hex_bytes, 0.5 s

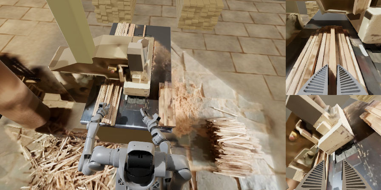R 35 1212 590, -33 40 85, 70 71 -7, 47. L -332 1352 730, 9 58 81, 100 -1 -10, 22. Camera 1426, 2 85 53, 100 -2 0

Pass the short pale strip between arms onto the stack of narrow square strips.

7FC8037FF80080080098E82E7D6935800800800E7C
